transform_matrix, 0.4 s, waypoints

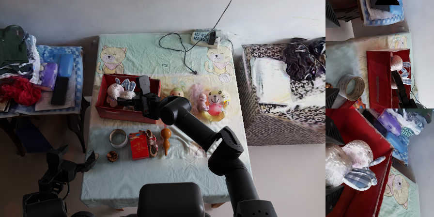R 634 161 85, 52 58 -63, 49 -81 -34, 80. L 370 332 134, 76 -25 -60, -29 -96 3, 108. Camera -3 18 1280, 43 -2 -90, -4 -100 1
right matrix: 0.703 0.486 0.519 0.634 0.130 -0.805 0.579 0.161 0.699 -0.339 -0.629 0.085; gripper: 0.080
left matrix: 0.579 -0.285 0.764 0.370 -0.146 -0.958 -0.247 0.332 0.802 0.032 -0.596 0.134; gripper: 0.108

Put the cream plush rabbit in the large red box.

right matrix: 0.702 0.486 0.520 0.624 0.131 -0.806 0.577 0.140 0.700 -0.337 -0.630 0.136; gripper: 0.085
